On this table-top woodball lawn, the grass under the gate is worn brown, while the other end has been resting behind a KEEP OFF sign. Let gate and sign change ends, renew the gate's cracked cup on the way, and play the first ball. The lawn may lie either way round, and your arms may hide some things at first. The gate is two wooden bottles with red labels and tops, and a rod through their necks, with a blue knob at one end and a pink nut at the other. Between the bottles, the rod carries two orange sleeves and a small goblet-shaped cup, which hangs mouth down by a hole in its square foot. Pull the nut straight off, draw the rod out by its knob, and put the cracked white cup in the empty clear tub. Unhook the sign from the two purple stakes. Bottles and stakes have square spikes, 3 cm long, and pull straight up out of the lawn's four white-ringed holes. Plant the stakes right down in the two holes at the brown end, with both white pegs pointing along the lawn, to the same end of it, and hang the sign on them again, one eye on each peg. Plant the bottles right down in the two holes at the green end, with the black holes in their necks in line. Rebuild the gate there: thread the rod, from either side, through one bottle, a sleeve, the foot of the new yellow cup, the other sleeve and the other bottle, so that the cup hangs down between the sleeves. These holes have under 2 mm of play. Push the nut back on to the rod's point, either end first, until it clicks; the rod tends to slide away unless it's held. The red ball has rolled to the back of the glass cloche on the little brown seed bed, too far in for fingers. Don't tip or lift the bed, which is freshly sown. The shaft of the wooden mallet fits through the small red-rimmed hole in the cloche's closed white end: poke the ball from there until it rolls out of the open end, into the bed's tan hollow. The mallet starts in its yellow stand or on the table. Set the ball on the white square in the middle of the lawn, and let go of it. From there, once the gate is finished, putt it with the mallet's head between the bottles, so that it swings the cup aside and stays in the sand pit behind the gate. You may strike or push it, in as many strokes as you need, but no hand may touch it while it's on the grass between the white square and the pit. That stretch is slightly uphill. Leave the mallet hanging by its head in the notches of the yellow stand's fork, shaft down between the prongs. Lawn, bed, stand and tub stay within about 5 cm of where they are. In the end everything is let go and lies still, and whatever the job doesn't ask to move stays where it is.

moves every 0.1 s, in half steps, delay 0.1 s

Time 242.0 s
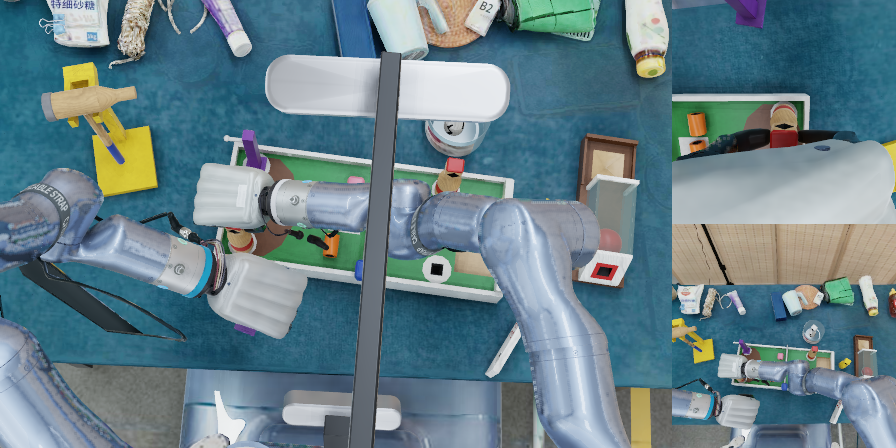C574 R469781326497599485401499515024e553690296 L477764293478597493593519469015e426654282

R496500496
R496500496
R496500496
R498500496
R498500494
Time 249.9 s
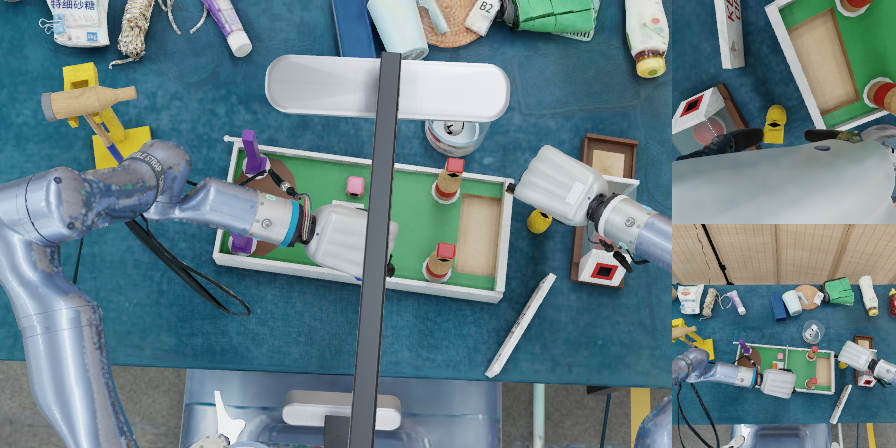C574 R578785334500600499417501556040e608685275 L516778314512599504592491463029e438687302

R516508509504506500500 L621526466514512493500
R506504504 L620524464516510493500
R500502500 L620524462518510493500
L620526462518508495500
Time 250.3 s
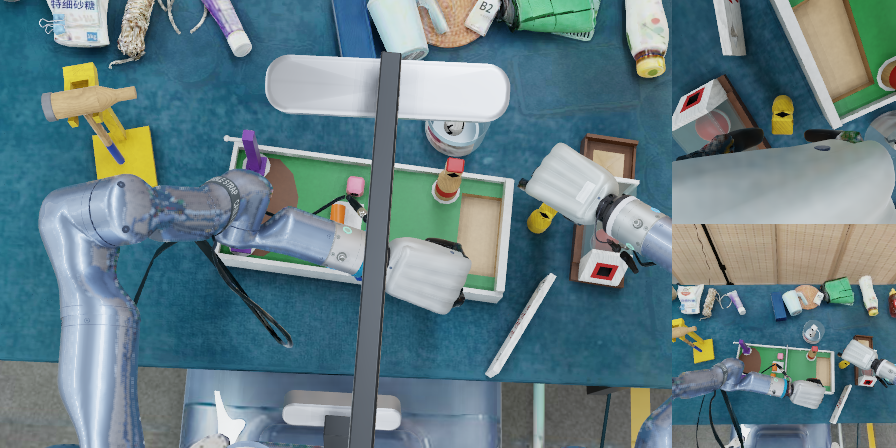C574 R581787336500600500419500559040e609688274 L540783308518597515588491454029e451696303

L620526462518508497500
L620524462520508497500
L606520465520506497500
L593518467516504499500
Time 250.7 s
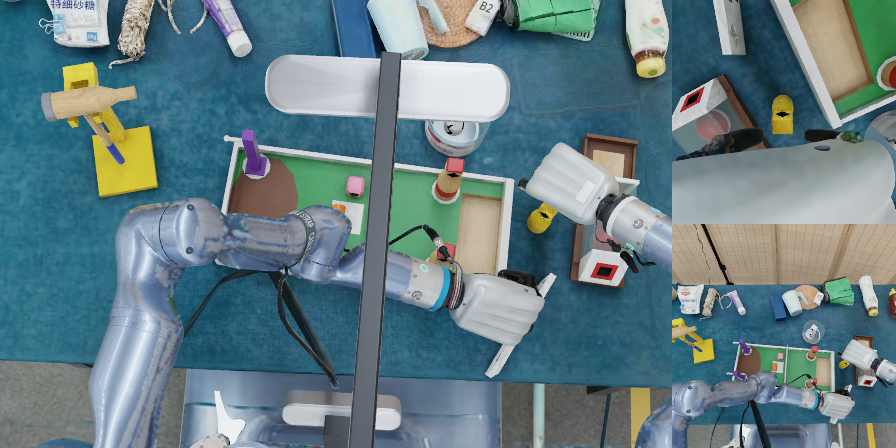C574 R581787336500600501419500559040e609688274 L564788301522593528585496448029e466705301

L565514479512502499500
L547510484510502500500
L522506491
L508500496
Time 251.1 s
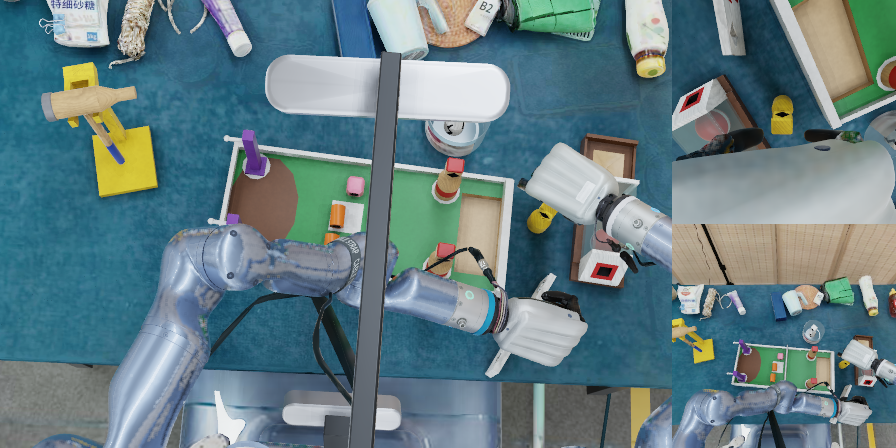C574 R581787336500600501419500559040e609688274 L576790297523591535584500446029e475711297

hold
hold
R500524500 L478518491
R502548498 L455536480
R500550496 L461548484
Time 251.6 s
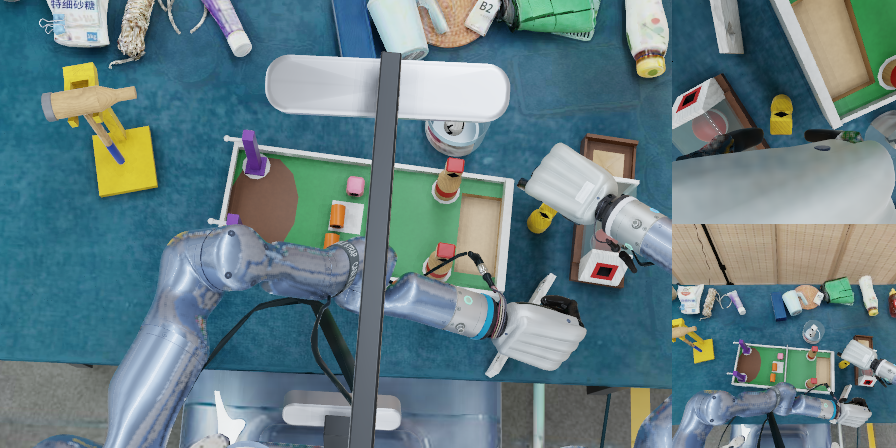C574 R582790336500600501419500559040e609690274 L574792296524590537584500445029e474712297

R498538498 L480544495
R498518500 L494536504
R500506500 L502530506
L504514502
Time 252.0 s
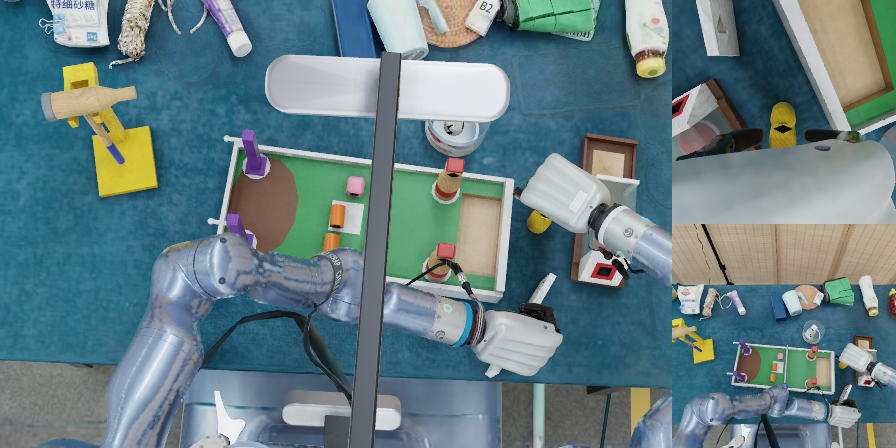C574 R581796336500600500419500559040e609696275 L570800296523591536585500447029e471718296

L502504496
L500502496
hold
hold
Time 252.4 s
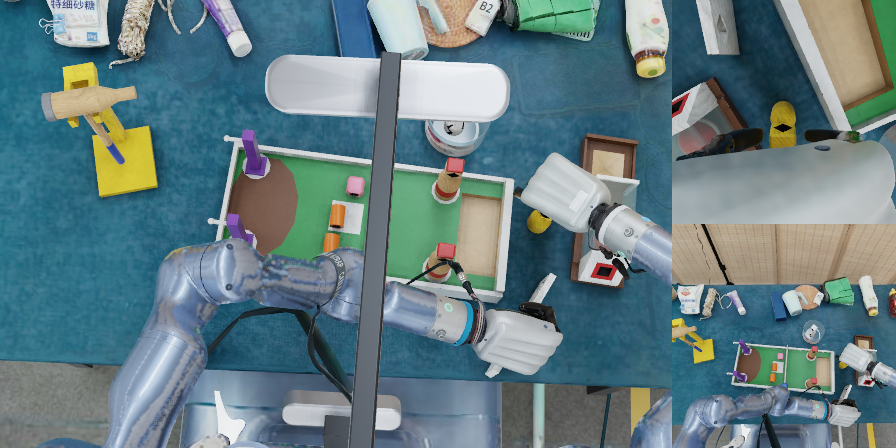C574 R582796336500600501419500559040e609696275 L571801296523591536584500446029e472719295

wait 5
R500500500500500498460 L500500500500500500466
R500500500500500498460 L500500500500500500466
R498500500498500500484 L500500500500500500490
R500500500498500500484
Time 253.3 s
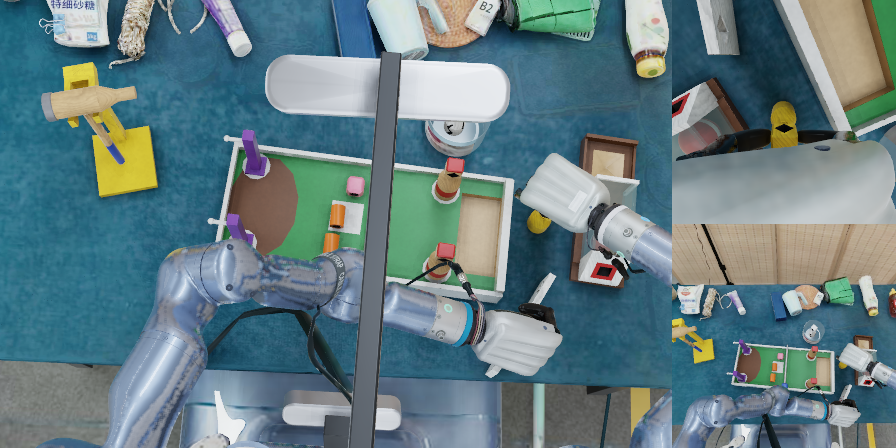C574 R581796336501600500419500559023e609696275 L571801296523591536584500446009e473719295

R500500500500500500484
hold
R502474500 L500476500
R502450500 L500452500
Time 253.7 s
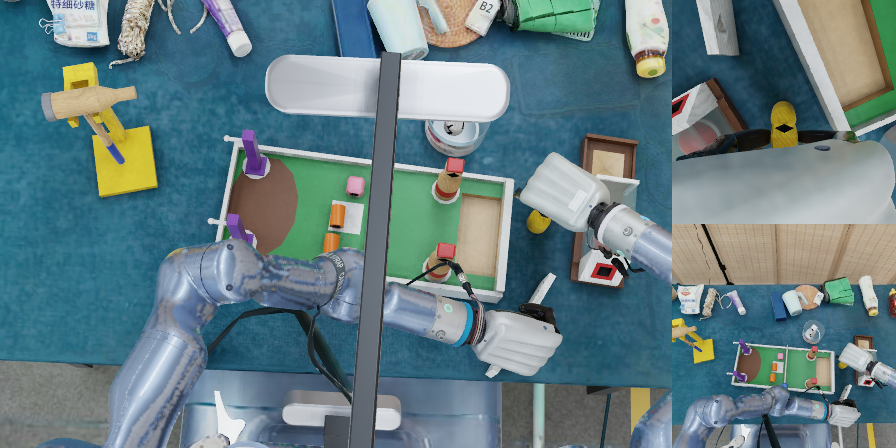C574 R581795336500600500419500559023e609695275 L571801295523591536584500446009e472718295

R512430491500498498490 L490430508
R523426479496494498490 L475424515498496498496
R542422462494488498490 L447414523498494494496
R554420453494484496490 L423408530498492494496
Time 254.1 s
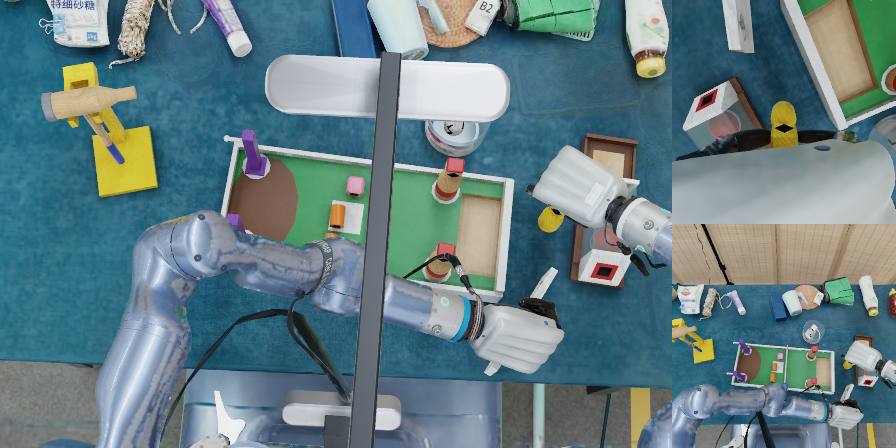C574 R584782332500600497418501557023e609684273 L567787296524590535584499446009e464709300

R543440438492480496490 L412408534498490494496
R525458429494478496490 L410410534498490494496
R494484420494476500490 L401422533498490494496
R476502421494476500490 L394432535500490496496
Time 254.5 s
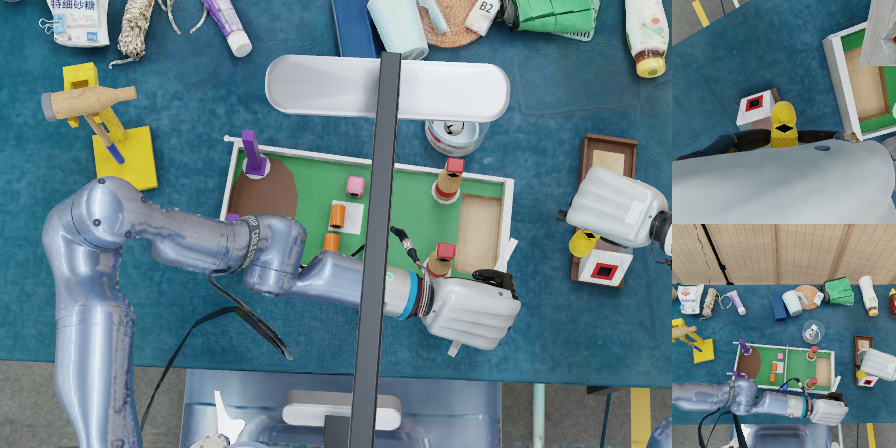C574 R590772320502600493410505544023e609675269 L549769301526590535587494450009e444696303

R442524419494474502490 L388440535500490498496
R418536420496474504490 L387440533500490496496
R395544431496474504490 L385450534500492496496
R381546444498476504490 L382460536500492498496
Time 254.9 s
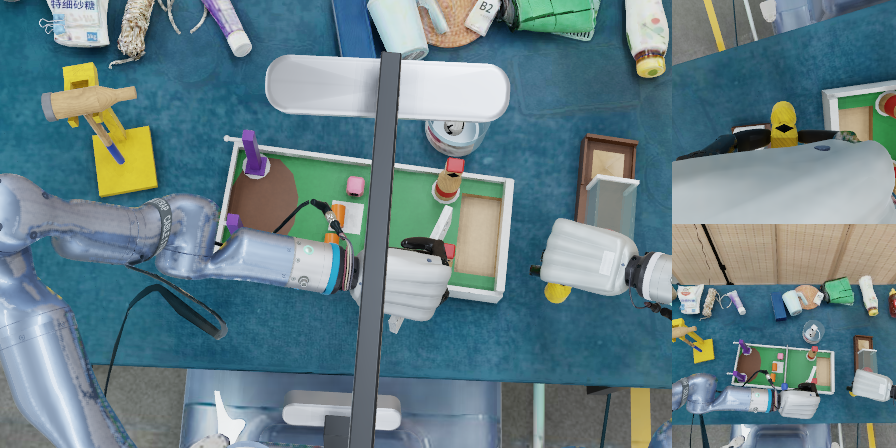C574 R578777304503600491404506527023e609675268 L527757307526590535590491456009e426681297

R370542460500476506490 L378466536500490498496
R366536470500478506490 L380470536500490498496
R363530483502480504490 L378482540500490500496
R363528487502480504490 L378488540502490500496
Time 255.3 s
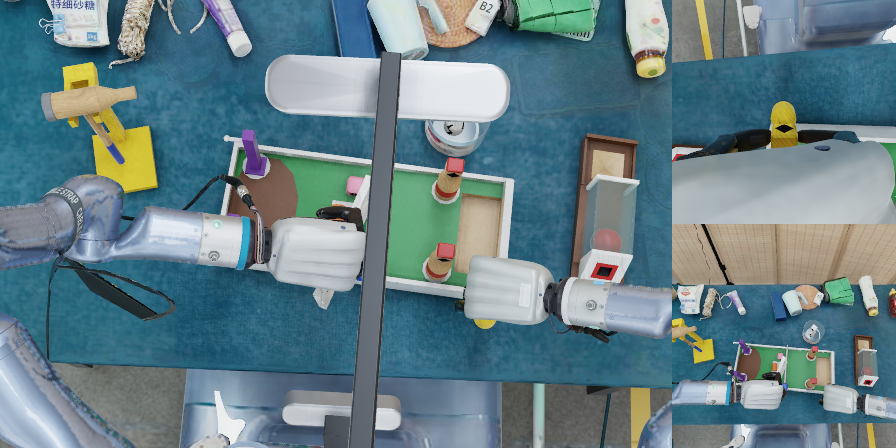C574 R554785298503600494401503511023e606680274 L503751315525590536592490463009e415671287

R360516499502480504490 L378498542502490502496
R360504511502480504490 L378504542500490502496
R365496517504480504490 L384520546500488504496
R373498518506482504490 L392532549500486504496
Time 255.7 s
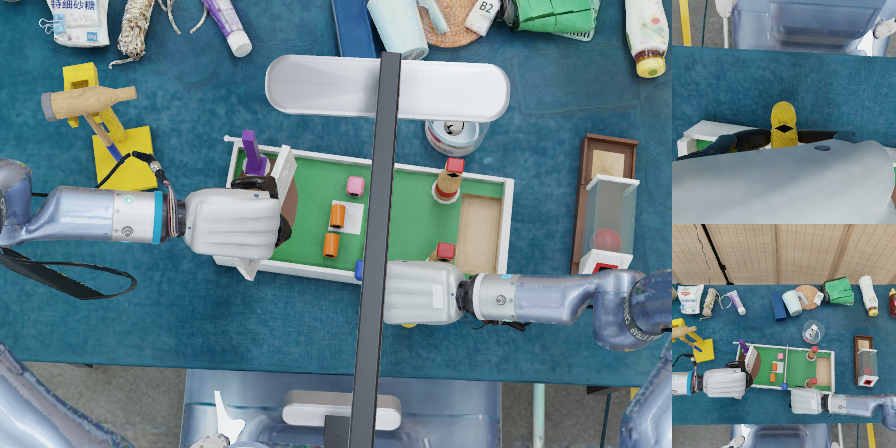C574 R527788299501600496400501497023e598686284 L478751324521590539595491470009e409671282

R401502517506486502490 L410544548498486504496
R424506512504490502490 L422548546500488504496
R460526506502494500490 L448562549500488506496
R482540503 L466576552500486506496
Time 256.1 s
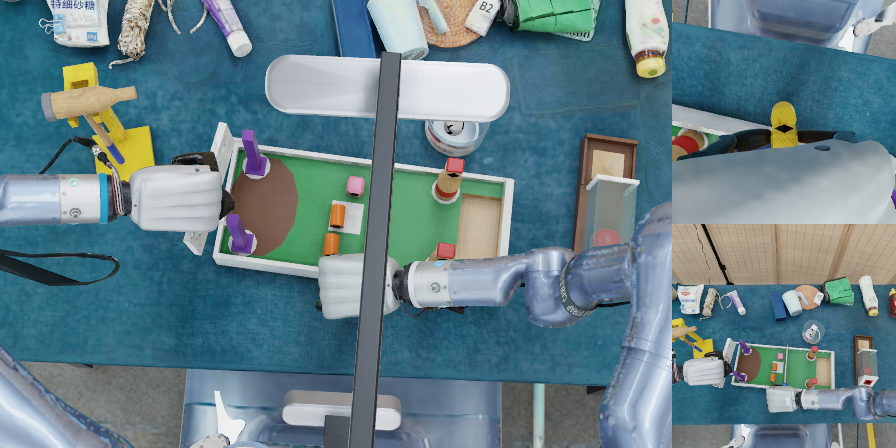C574 R509789302500600500401500489023e589691290 L460761334513590541598495479009e406680283

R496540500 L484576547500486506496
R500530498 L490570541502488506496
R500514498 L503552522502494502496
R500506498 L512540507
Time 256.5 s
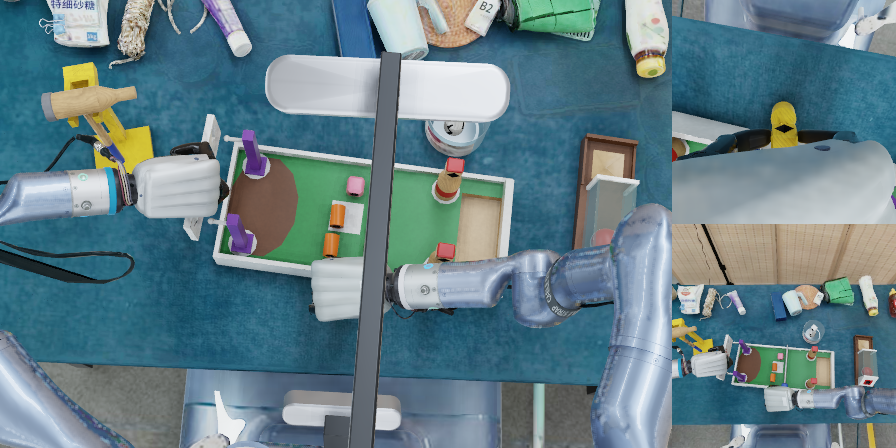C574 R507795302500600500401500488023e586697292 L457775343506591542599500486009e407691287

L510518502
L504504504
L500498504
L500498504
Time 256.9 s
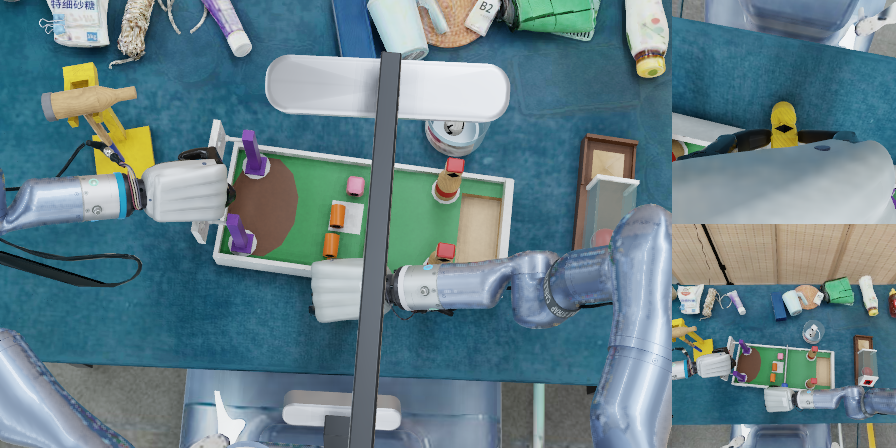C574 R507796302500600500401500488023e586697292 L458779343506591542599499487009e407695288

L500498504
L500496504
L500496504
L500498504
L500498504
L500498504
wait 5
R500500500500500500528 L512500497500498502496
R500498500500500500528 L526502495
R500500500500500500519 L538498494
R500500500500500500505 L538498496
